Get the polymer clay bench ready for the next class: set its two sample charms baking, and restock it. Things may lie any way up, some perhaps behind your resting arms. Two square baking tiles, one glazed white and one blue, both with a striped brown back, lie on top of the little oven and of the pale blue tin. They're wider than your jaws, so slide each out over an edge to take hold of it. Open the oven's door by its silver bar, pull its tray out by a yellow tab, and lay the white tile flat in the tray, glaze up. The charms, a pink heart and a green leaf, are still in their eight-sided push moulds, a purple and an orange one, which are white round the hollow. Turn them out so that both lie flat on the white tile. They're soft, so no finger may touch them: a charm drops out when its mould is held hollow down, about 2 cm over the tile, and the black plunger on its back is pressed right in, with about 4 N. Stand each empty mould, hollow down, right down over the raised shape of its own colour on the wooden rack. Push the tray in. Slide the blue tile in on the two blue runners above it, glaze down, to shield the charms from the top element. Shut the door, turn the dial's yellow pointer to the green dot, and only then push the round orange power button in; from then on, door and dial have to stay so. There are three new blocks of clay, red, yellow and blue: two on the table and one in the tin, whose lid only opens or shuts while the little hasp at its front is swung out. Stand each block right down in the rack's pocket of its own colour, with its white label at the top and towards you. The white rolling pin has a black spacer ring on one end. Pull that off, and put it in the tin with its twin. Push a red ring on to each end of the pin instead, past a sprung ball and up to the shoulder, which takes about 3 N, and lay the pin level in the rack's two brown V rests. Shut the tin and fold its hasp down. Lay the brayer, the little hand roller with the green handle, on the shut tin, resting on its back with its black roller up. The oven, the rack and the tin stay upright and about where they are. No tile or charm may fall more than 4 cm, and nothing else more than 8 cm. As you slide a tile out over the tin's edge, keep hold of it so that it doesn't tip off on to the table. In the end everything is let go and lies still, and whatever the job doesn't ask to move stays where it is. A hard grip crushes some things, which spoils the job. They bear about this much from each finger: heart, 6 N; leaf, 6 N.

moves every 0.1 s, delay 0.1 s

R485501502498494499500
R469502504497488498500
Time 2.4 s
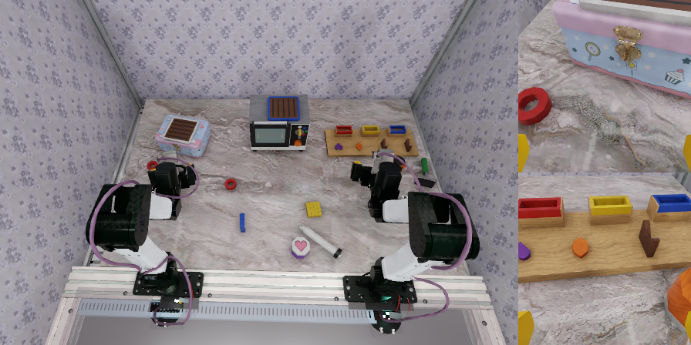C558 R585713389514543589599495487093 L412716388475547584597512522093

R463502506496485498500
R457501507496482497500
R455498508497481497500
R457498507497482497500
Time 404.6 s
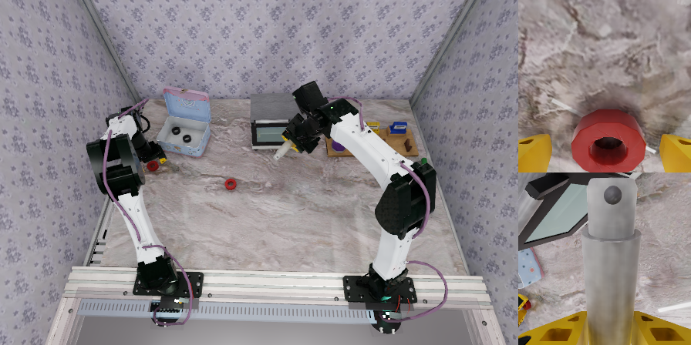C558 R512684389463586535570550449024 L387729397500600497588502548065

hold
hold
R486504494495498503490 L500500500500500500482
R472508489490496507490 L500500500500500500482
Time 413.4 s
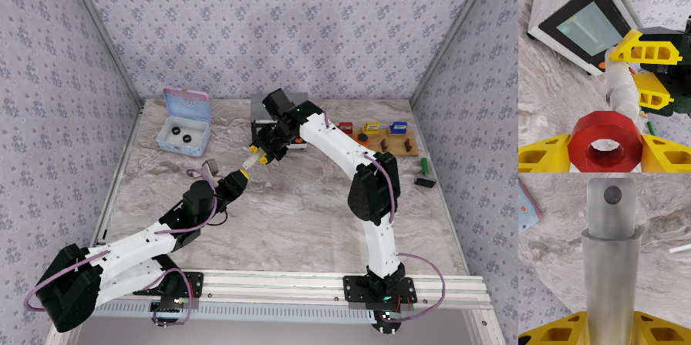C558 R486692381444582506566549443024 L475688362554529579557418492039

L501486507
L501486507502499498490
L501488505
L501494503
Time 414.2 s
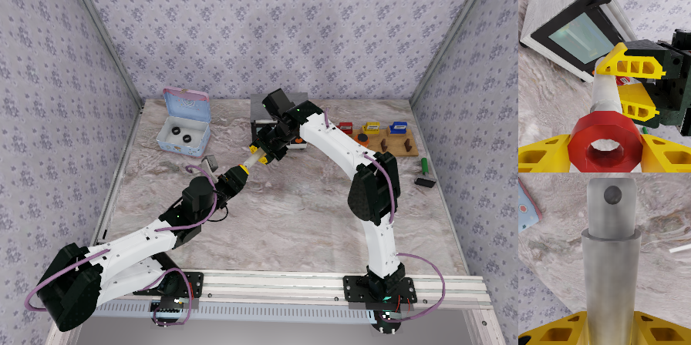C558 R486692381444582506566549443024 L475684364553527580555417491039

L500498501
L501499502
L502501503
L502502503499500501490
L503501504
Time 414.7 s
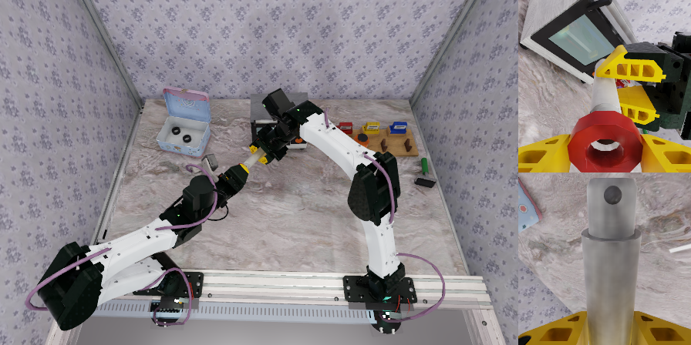C558 R486692381444582506566549443024 L476685365553528580556418492039

L503498504500500501490
L503499504
L502499502
hold
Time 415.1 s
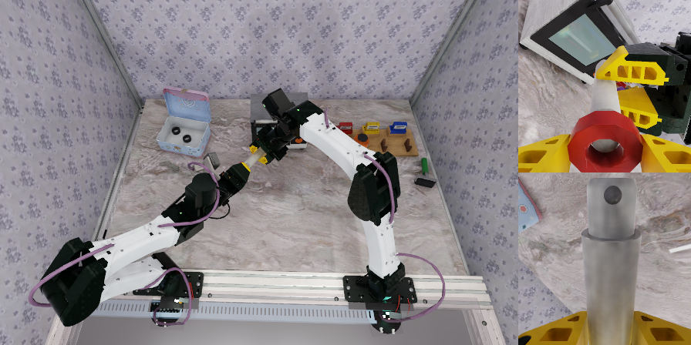C558 R486692381444583506566549443024 L476685366553528580556418492039

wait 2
R498500498499499501490 L502498502
R497499496498499502490 L504497504502501499490
R496498495498498502490 L505497505
R495498494498498502490 L505498506
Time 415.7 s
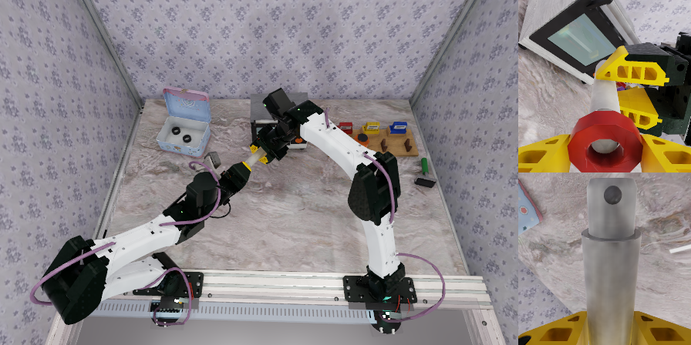C558 R486692381444583506566549443024 L477685367553528580556418492039

R494498493498497503490 L504497506
R494498492498497503490 L504498506
R493497492498497503490 L503498506
R493497492498497503490 L504497506
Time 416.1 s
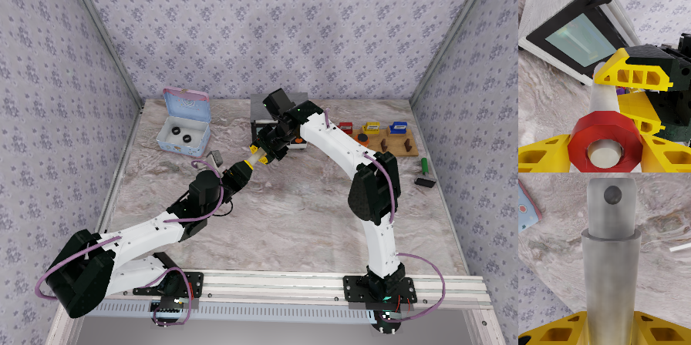C558 R486692381443582505566549443024 L478686369553528580556418492039

R493496493499497502490 L502499506501500500490
R493496493499497502490 L502501506500499501490
R492496491499497502490 L501501505
R491495490499496503490 L500500504
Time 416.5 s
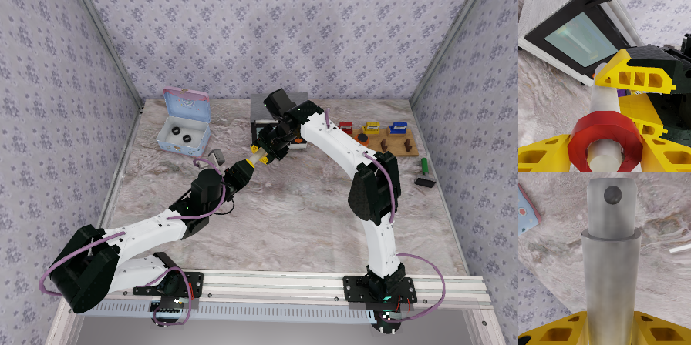C558 R487693382444583506566549442024 L479686370553529580556418493039

R490495489498496503490
R490495489498496503490
R490495490498496503490
R491495490498496503490
R491495490498497503490
R491495491498497503490
R492495491498497503490
R492495491498497503490
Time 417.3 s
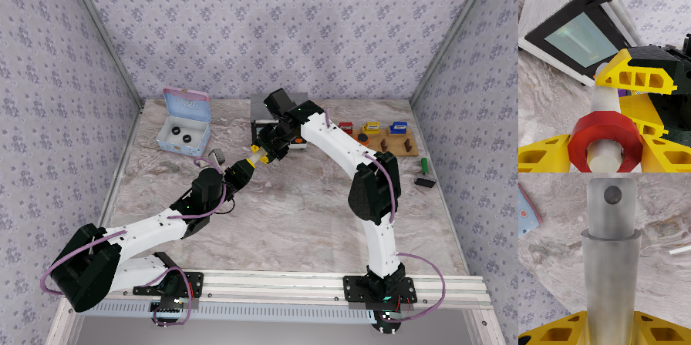C558 R487692382444583507566549443024 L479686370553529580556418493039

R492495491498497503490
R492495490498497503490
R492496490498497503490
R492495490498497503490
R492496490498497503490
R492496490498497503490
R493496490498496503490 L500500501500500500514
R493496490498496503490 L500500500500500501507
R495497493498496502490 L500500500500500500522
R509501510502502498490 L500499498501501500515
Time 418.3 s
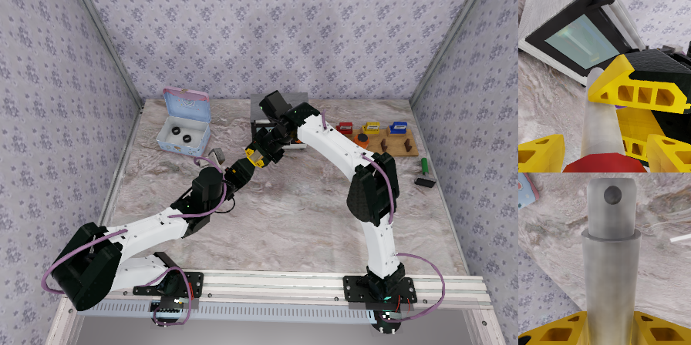C558 R479691372438579495568550447024 L479686371552529580556418493059

R520503525504507496490 L495497489502501499509
R523504531505509495490 L490495480504502497500
R523504534508508494490 L483494468506503495500
R522505537511507494490 L479498459507504494500
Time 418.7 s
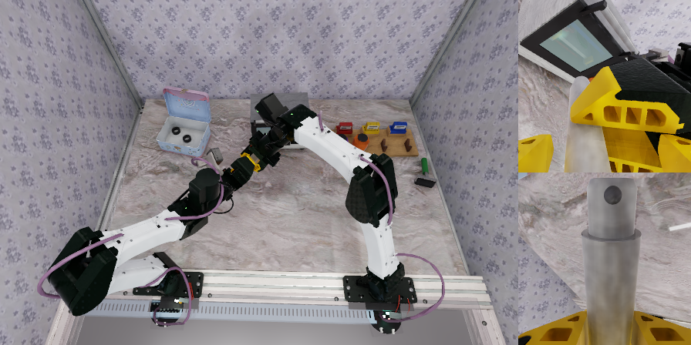C558 R480691373438578494568550447024 L476682368553523581553416489063

R521505537511507494490 L484502466505504496500
R535502539516507492490 L489511482497503502500
R549498542521506490490 L495521496489502508500
R556496542523506490490 L496530501484502511500
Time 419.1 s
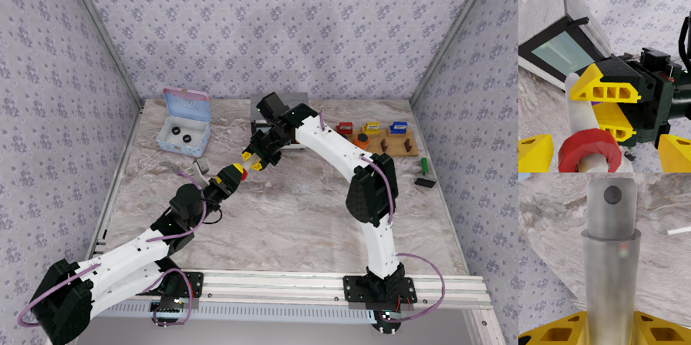C558 R484692374440580497571552452024 L471680362555518582550415486063

R563488541526506490490 L495530503481502513500
R563482541528506491490 L495533503479502514500
R559483539527506491490 L496534501480503514500
R560485539526506490490 L495537499478503514500
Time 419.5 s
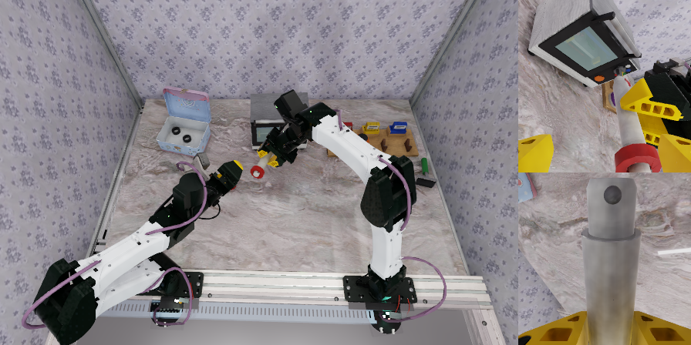C558 R497687377442581508573556462024 L470684366551534579559419497063

R562487539526505489490 L494538498477503514500
R559489537525506489490 L494534498479502513500
R562488536525506489490 L494534497478502514500
R564486535525507490490 L493535496477502514500
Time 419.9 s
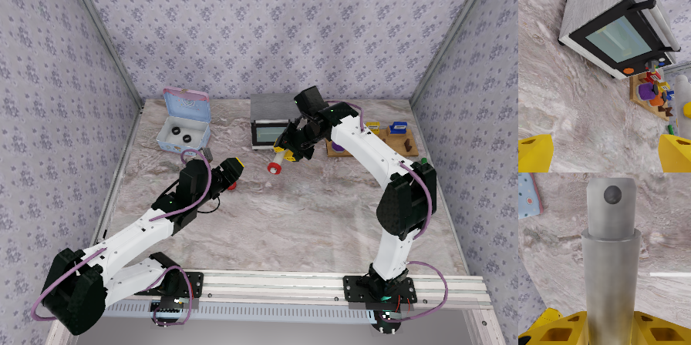C558 R508684380444581517576559472024 L469689369547552572567426509063

R560486534524507490490 L492532496478502513500
R547490530517509492490 L490534495476502514505
R533495524511511493490 L489537495474502515505
R526499523508511494490 L488539496472502517500
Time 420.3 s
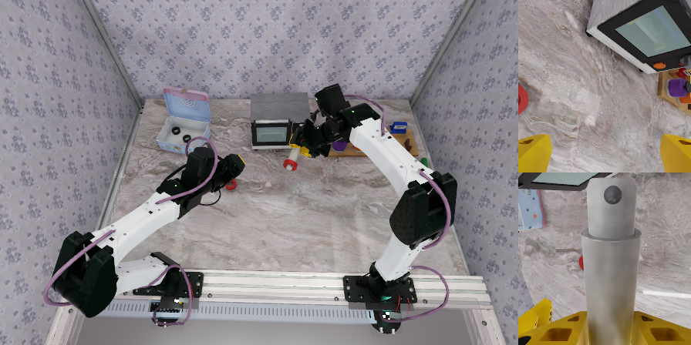C558 R516681381445580524576560476024 L468694373540566564574436520067

R525500522507511494490 L487541494470502518500
R525499522508511494490 L486540492469502518500
R525499523508511494490 L485539490469501518500
R525499522508511494490 L486532484475501514500
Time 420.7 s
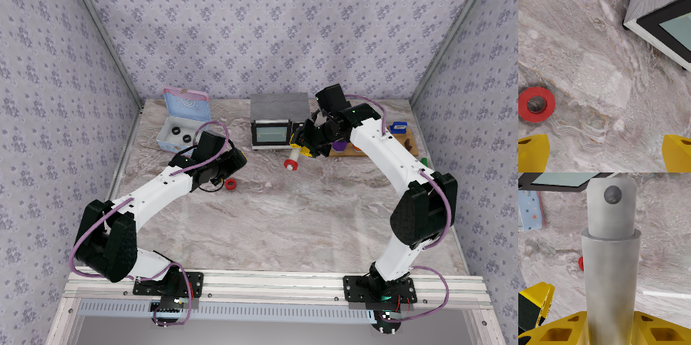C558 R516682381445580524576560476024 L466702379528584546583455533067

R525499523508511494490 L485530481476501513500
R522499520507510494490 L483528480476501513500
R519498518507508494490 L484527484477500514500
R513499512505506495490 L485523481480500511500
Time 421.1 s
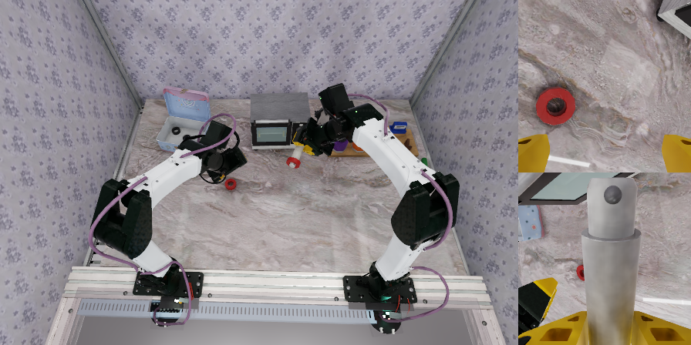C558 R520682385448580530576559475024 L465706381521591535586466537067

R508500507503504496490 L486521478481500510500
R505501503501502497490 L486519479482500510500
R503502501 L487519482482500510500
L486520482482500510500
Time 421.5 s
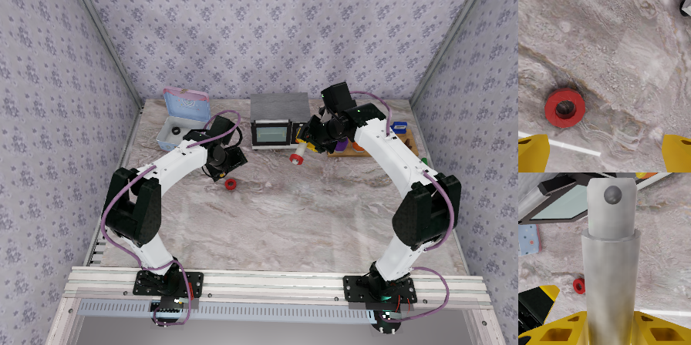C558 R522681387452581534578557474024 L465709382517595526588474539067

L485519481482499511500
L485517481483499510500
L486514479485499509500
L486512477487499508500
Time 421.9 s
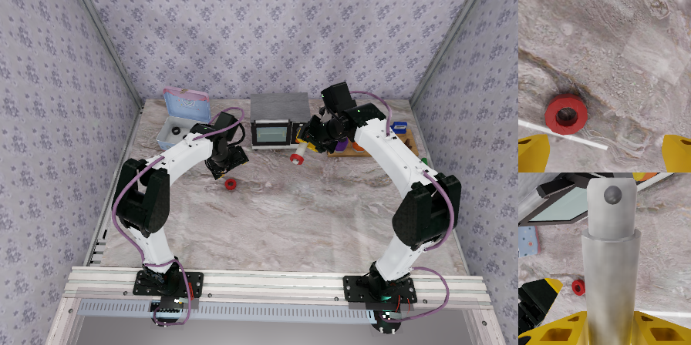C558 R522681387452581534578557474024 L465711383514597521589479541067

L486511476488499508500
L486510478489499507500
L487510479490499507500
L488509481491499506500
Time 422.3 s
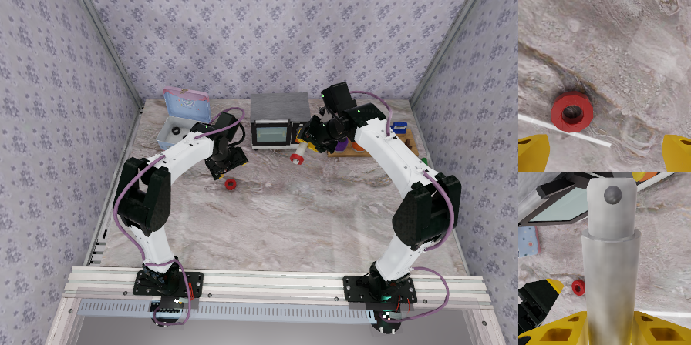C558 R522681387452581534578557474024 L463712382512598518589482541067

L490508483492500505500
L493506486494500504500
L495505490495500502500
L497503494497500501500
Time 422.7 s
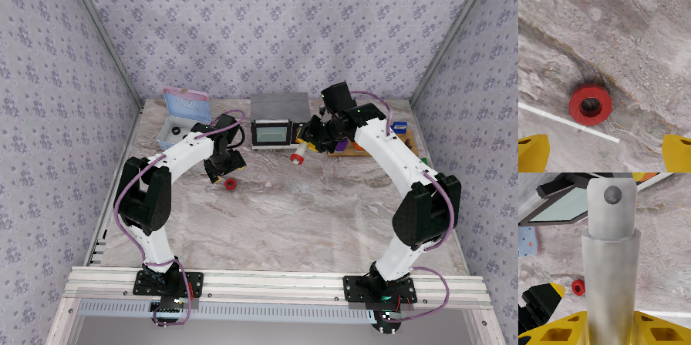C558 R522681387452581534578557474024 L461713379508599513590487542067

L499503496
L500502498
hold
hold
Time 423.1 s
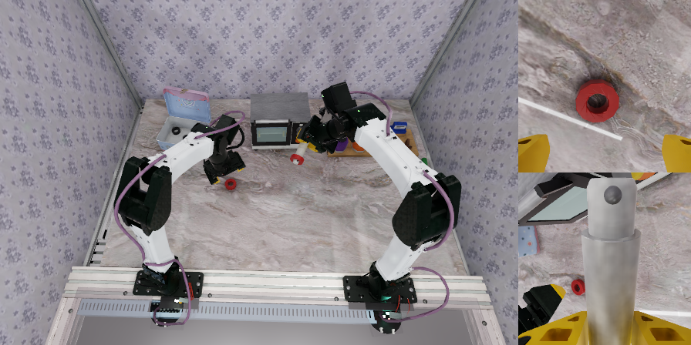C558 R522682387452581534578557473024 L461713378507599512590488543067

hold
hold
hold
hold
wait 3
